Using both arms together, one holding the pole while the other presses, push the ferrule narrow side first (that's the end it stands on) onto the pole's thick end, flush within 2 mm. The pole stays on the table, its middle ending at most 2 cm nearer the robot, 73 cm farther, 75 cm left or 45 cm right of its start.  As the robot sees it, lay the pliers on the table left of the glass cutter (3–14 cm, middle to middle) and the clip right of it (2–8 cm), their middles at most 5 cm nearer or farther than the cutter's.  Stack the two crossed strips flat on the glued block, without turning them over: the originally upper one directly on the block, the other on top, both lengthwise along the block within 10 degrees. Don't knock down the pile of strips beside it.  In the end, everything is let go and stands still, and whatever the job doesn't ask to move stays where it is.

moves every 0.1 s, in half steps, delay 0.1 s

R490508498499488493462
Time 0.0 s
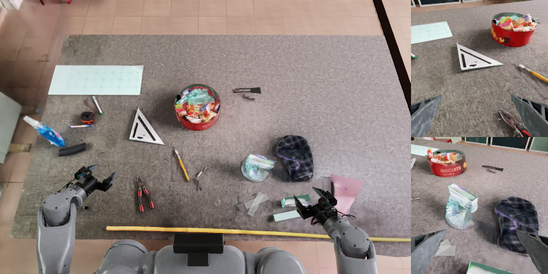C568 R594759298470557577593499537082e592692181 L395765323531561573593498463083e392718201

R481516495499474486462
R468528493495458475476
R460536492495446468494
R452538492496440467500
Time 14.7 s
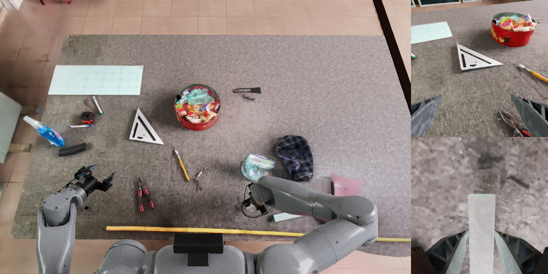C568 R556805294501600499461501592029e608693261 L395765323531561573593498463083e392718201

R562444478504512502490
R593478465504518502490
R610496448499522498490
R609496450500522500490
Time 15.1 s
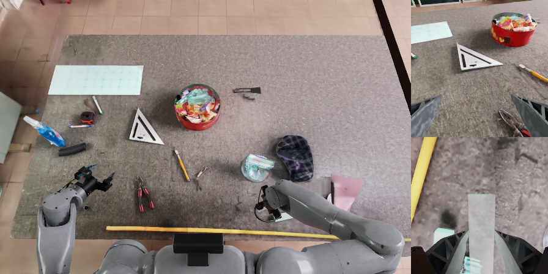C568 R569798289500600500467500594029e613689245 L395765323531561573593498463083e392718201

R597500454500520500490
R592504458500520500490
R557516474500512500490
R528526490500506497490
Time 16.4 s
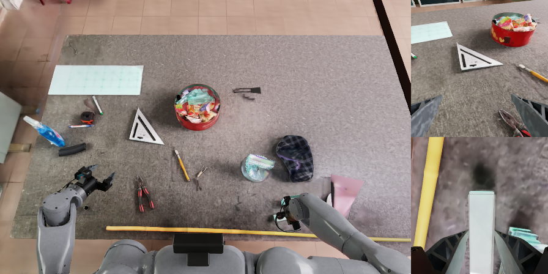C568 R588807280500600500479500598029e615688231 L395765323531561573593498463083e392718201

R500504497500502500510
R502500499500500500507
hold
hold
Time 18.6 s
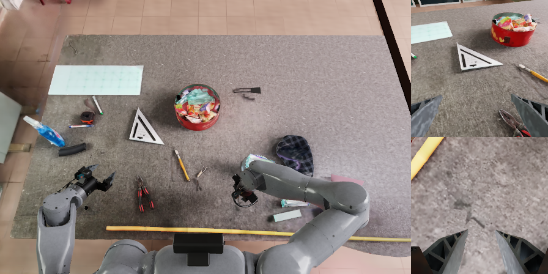C568 R533798302485598488440501580032e598692277 L395765323531561573593498463083e392718201

R381520569494470508500
R384522570494472508500
R382522571492472509500
R390522567494474508500
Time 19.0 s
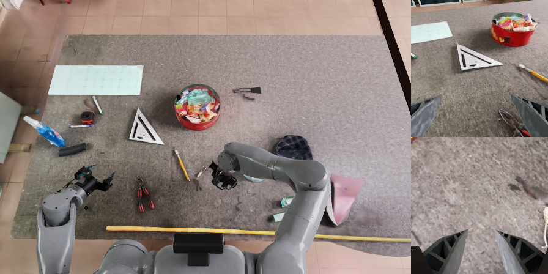C568 R510802316482596478425501566032e577698294 L395765323531561573593498463083e392718201

R393520562494476505500
R419516543495482504500
R439510530498488504500
R470506511
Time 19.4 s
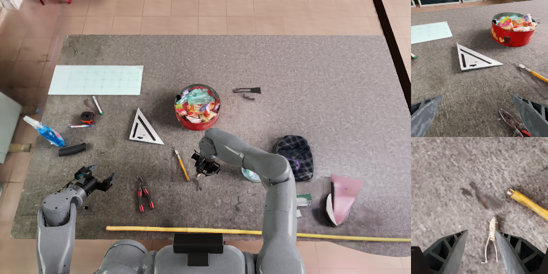C568 R493805328482594472416500554032e554705301 L395765323531561573593498463083e392718201

R486502501
R496500498
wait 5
R496506495500512500500
R494512492500522500500
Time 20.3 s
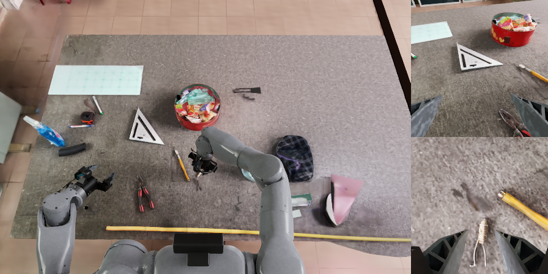C568 R490806328481594472417500556032e550707301 L395765323531561573593498463083e392718201

R498524491498516501500
R501532494
R500528497
R500522497
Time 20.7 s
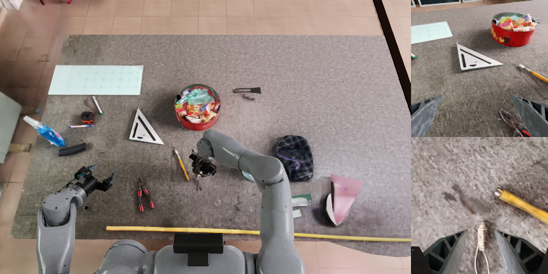C568 R490810328478594473421499562032e551709300 L395765323531561573593498463083e392718201

R502512499
R502506499
hold
hold
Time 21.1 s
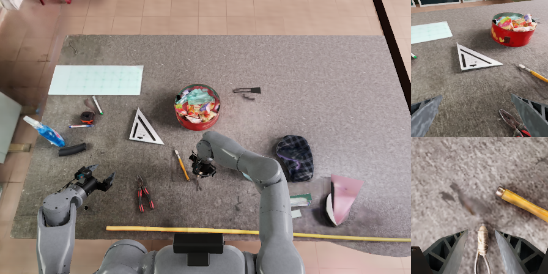C568 R489812327478594473421500562032e550710299 L395765323531561573593498463083e392718201

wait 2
R503502500500500500468
R503500500500500500468
R503500500500500500483
R501500502500500500489
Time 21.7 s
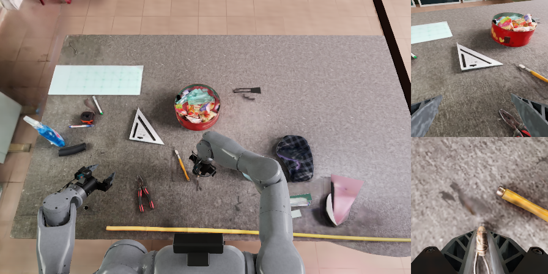C568 R490812327478594473421499561012e550710299 L395765323531561573593498463083e392718201

R500500500500500500489
R500500500500500500489
R500480500
R500458500
R477452532500514500490
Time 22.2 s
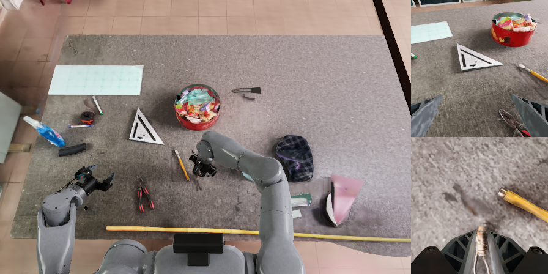C568 R490810327479594473421500561012e550709300 L395765323531561573593498463083e392718201

R453460559500526500490
R438478569503528500490
R435492566501528502490
R455508540498520501490
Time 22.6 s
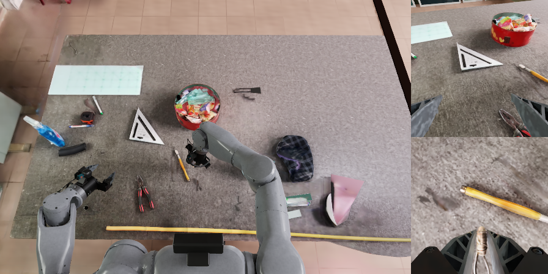C568 R482804338475594477433500574012e543708300 L395765323531561573593498463083e392718201

R470516517500510500490
R484512503
R490502498
hold
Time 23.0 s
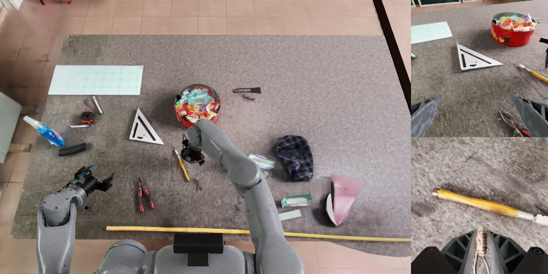C568 R478806343474594479438500579012e532712298 L395765323531561573593498463083e392718201

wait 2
R502516499
R506532501
R503534497
R497524497
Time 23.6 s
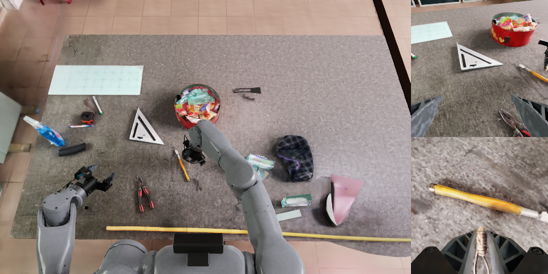C568 R478810343473594479438500579012e529714297 L395765323531561573593498463083e392718201

R497512497498500501516
R497504497500500500516
R497502500500500500512e507500502
hold
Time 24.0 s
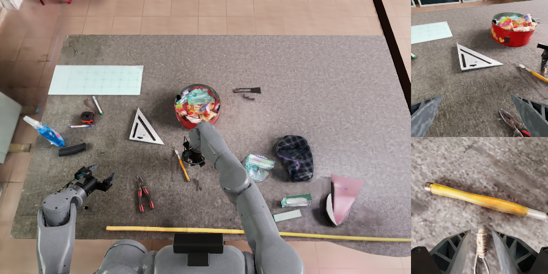C568 R478812343473594479438500579026e525716294 L395765323531561573593498463083e392718201

Re508498504
R497500497e516496507
Re516496507
R504498505e515498506
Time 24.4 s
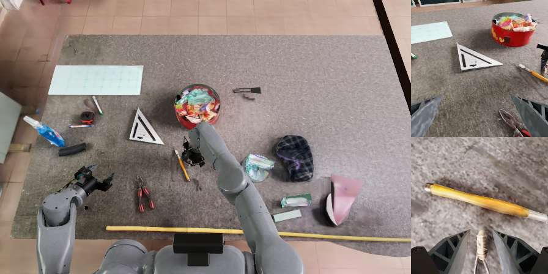C568 R478812342473594478438501578026e523716294 L395765323531561573593498463083e392718201

Re514498504
Re511500504
Re511500504
Re512500505
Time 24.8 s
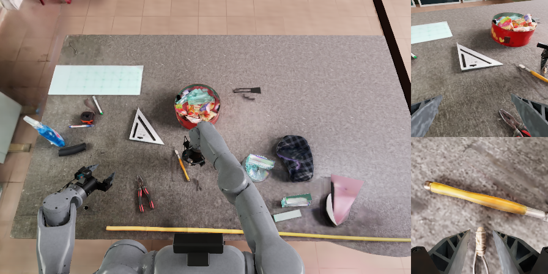C568 R478812343473594479438500579026e524716294 L395765323531561573593498463083e392718201

Re512498505
Re512498505
Re512498505
Re512498505
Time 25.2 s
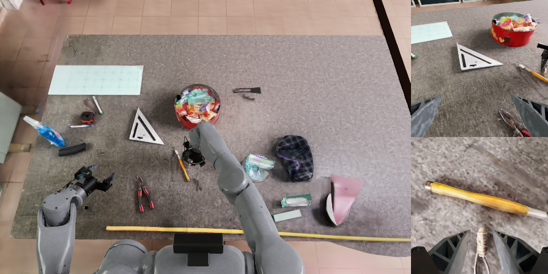C568 R478812342473594478438501579026e525716295 L395765323531561573593498463083e392718201

Re511498504
R498472501e554472528 L512518493493492501484
R498446501e580450541 L527534486486482501484
R508434481501506504518 L552556475479472499491
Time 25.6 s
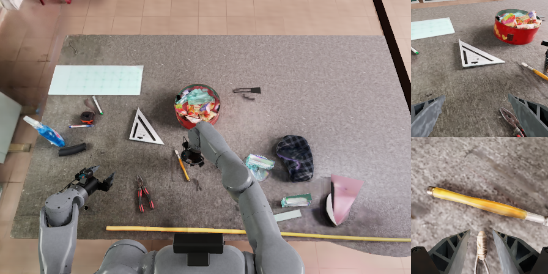C568 R477807342473594478438501579026e532712297 L397769322525565571595497470068e394720200

R510456474501508504518 L539536484486482499500
R515452449497510505509 L550540482485482497500
R512468410496522508500 L554568471473464502500
R515488379496526511500 L585580464469460497500e577580509
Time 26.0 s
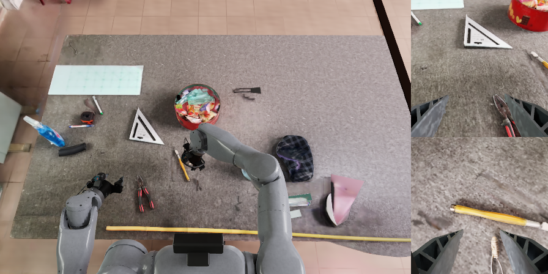C568 R477799331467593482448498585043e553705300 L405781315508578562600496492067e401728199

R520502364492528512500 L590578470469460497500e550560523
R518502364493530514500 L586580469467462498500
R518504361492528512500 L579582464466462499500
R517504357492528512500 L583584463466462499500e574566546
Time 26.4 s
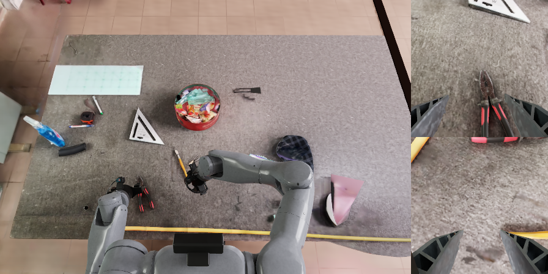C568 R480799308457589488465496594043e573707294 L416794310495587548598496518067e411738202

R514504359492530512500 L571566473473470499500e560550539
R516506355489528512500 L554542487483482496500e538532531
R515506364490526510500 L524516498493492498500
R513506371490526510500 L506504501
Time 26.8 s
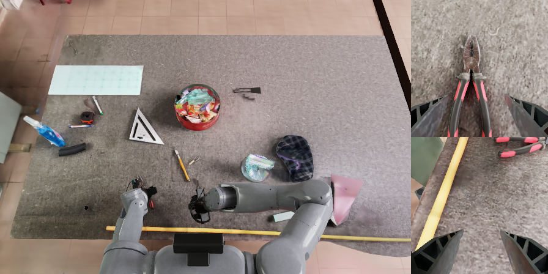C568 R482799280446584497488496599043e588715279 L427805305487594532593500536067e419746208

R510506399491518508500 Le459486507
R512506426493512504500 Le445480509
R506504464496506501500 L494500499
R502504480
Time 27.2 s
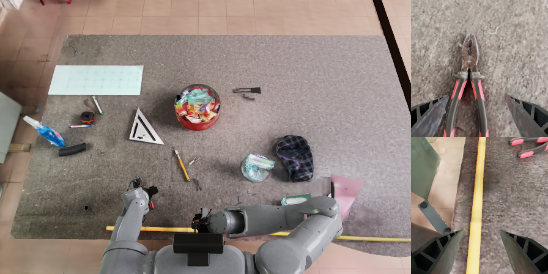C568 R483800266443582500498499600043e594720270 L427805305488594532593500536067e415745209

R501502494
R500502497
hold
hold
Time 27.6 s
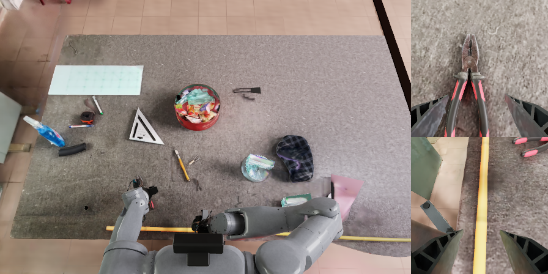C568 R483800265442582499498500600043e594720269 L427805305488594532593500536067e415745209

hold
hold
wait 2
L485510504500504500500
L472518507500508500500
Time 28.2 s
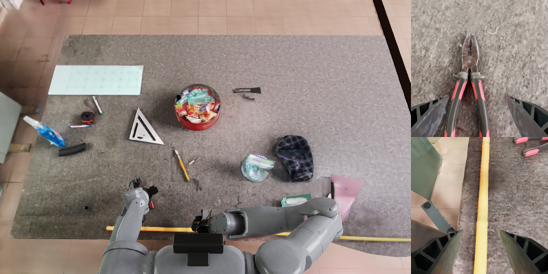C568 R483800265443582499498500600043e594720269 L427806306489594532594499535067e412743210

L474526503e446472513
L487532497e450474515
L496528495
L499520498
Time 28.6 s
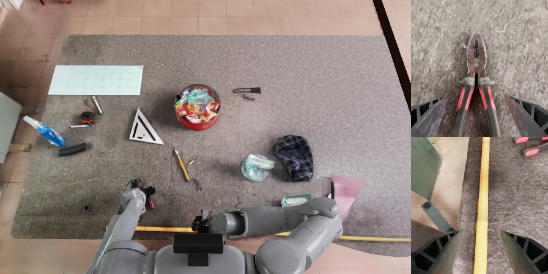C568 R483800265443582499498500600043e594720269 L423811306489594532594500533067e406740212

L501510502e485492507
Le485492507
hold
hold
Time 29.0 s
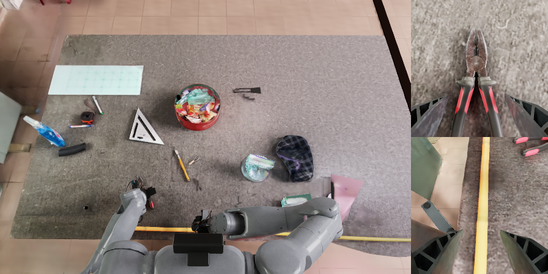C568 R483800265443582499498500600043e594720269 L423813306489594532594500533067e404739213

hold
L500500500500500500460
L500500500500500500460
L500500500500500500460
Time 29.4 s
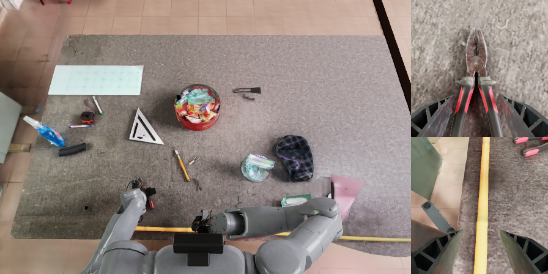C568 R483800265443582499498500600043e594720269 L423813306489594532594500533047e404739213

L502500499500500500460
L500500500500500500460
L500500500500500500460
L502476499
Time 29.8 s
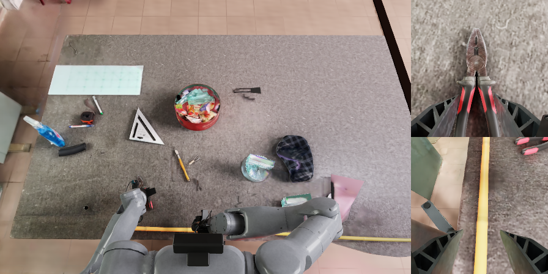C568 R483800265443582499498500600043e594720269 L423813306489594532594500533041e404739214

L502452499
L521442535503504500490
L542448567503510500490e486512574
L564466597506514498490e491518609
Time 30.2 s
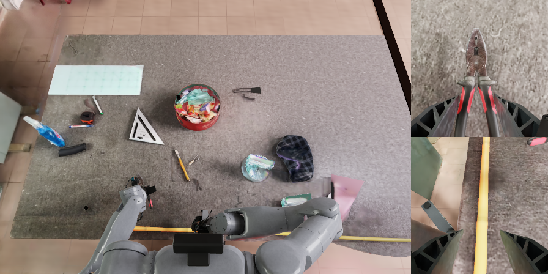C568 R483800265443582499498500600043e594720269 L429804311491595531595500531041e405741220

L562484610504516502490
L565496602503514500490
L566498596503512497490e521510604
L540514558502508499490e497492572
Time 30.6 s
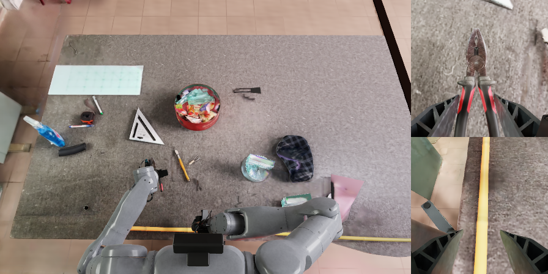C568 R483800265443582499498500600043e594720269 L440804328493594533598500522041e407745237

L510524528
L498518507
L501504502
L503496503
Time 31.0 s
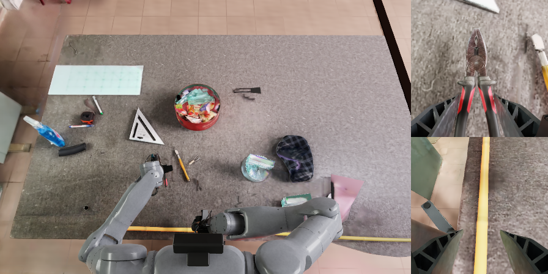C568 R483800265443582499498500600043e594720269 L443807333493594533598500519041e407744244

L503496503
L503496503
L503498503
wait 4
L500516500
L500532500
L497534497
L499524496e489490512
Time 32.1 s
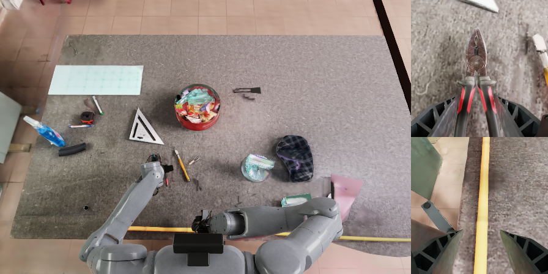C568 R483800265443582499498500600043e594720269 L443811334494594534598499519041e407744245

L499512498498500501520e488490510
L494504499500502503520
L494502499498500501517
L496504495
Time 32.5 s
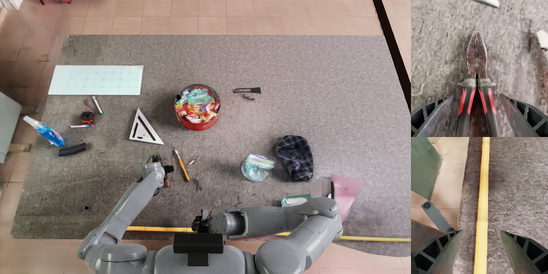C568 R483800265443582499498500600043e594720269 L443812334494594534598500519058e406743246

L497504497
L497502497
L497502497
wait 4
L499476498
L500450500
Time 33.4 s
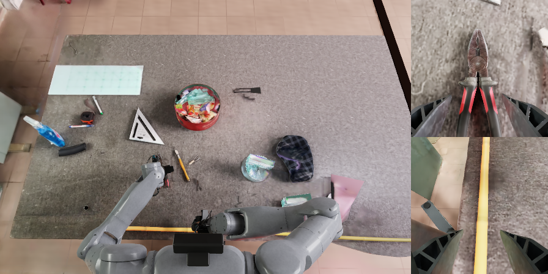C568 R483800265443582499498500600043e594720269 L443812333493594533598500519060e405743246

L484426487503494500482
L466414468503488500482e449464479
L439440439503482500490e429446452
L417468421504476502500
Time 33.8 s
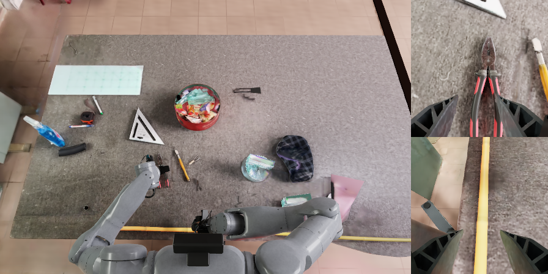C568 R483800265443582499498500600043e594720269 L436797327491594533596500528043e398736240

L413486403498474501500
L414486402498474501500
L411484405498474501500e433384428
L412486402498476501500e444374429
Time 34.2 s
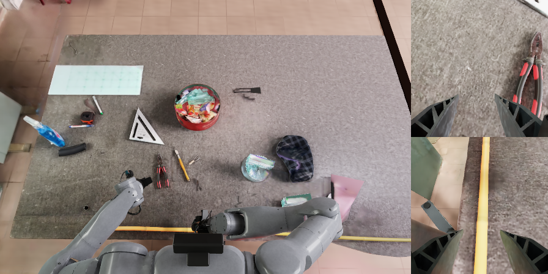C568 R483800265443582499498500600043e594720269 L418793307485594531588498548043e386721223

L409484402498476504500
L414488395496474501500
L419488401497474500500
L422488409498474501500
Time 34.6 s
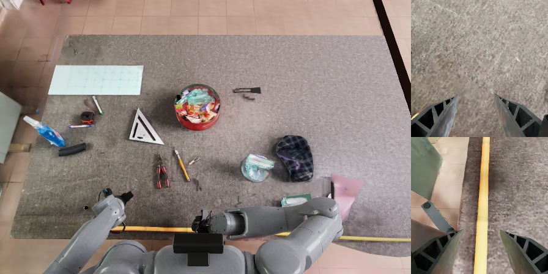C568 R483800265443582499498500600043e594720269 L403790291480594528580500560043e384706206

L444490435500480500500
L463494458500486500500
L484496480500492500500e527510473
L498498494e515514487
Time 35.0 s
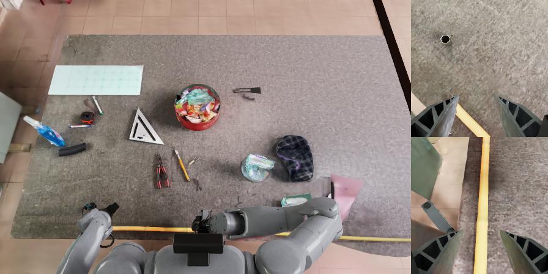C568 R483800265443582499498500600043e594720269 L392789279476594524572501569043e392703191

L503498503
hold
hold
R492518499500504500500
R482534500500506500500
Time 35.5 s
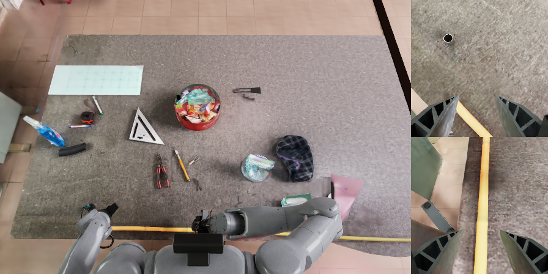C568 R483801265443582499499500600043e593721269 L392788279476594524571500570043e393705189

R479546497500506500500
R482552497 Le513518494
R491540495 Le516522492
R496526495
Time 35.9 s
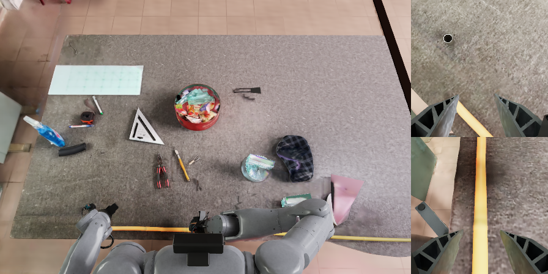C568 R480810265443582502502500600043e589726269 L392788279476594524571500570043e394706189

R499512498498502501460
R500506497500502500460
R502502499500500500472
R502500499500500500483
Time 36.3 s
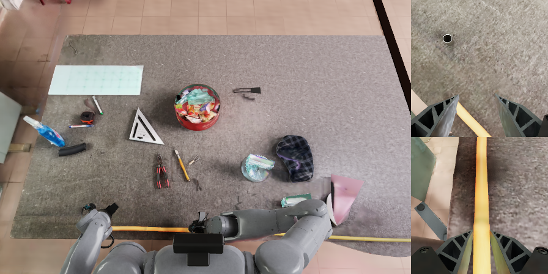C568 R479812265443582502503500600018e588727269 L392788279476594524571500570043e395707189

R502500499500500500483
R501500502500500500483
R501492502 L487508503503506503500
R501482502 L474518506504510505500
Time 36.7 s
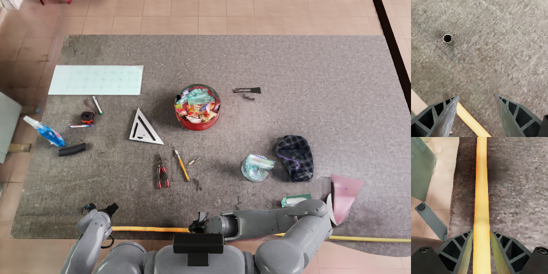C568 R480812265443582502503500600018e588727269 L392788280476594526572500569043e396707188

R498484501 L460528502504512505500
R498492504 L453530502508514506500e514504489
R500496503 L460524499505510506500e517510489
R498496501 L475520498501504502500
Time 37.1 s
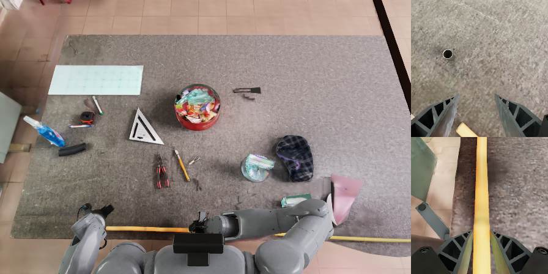C568 R480810265443582501503500600018e589727269 L383794281474591533579500561043e397707187

R497496503 L488508502
R497496503 L494502499
hold
hold
